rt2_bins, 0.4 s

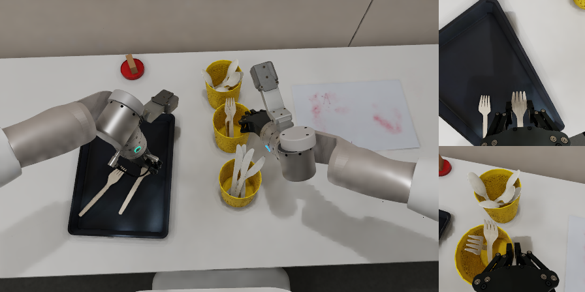R 530 -90 103, 66 23 -71, 32 -95 -2, 5. L 420 149 68, 2 -2 -100, -48 -88 1, 25. Camera 149 -10 852, 38 -1 -93, -3 -100 0

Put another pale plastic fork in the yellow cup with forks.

0 128 128 128 128 128 128 255 141 110 161 91 90 133 255
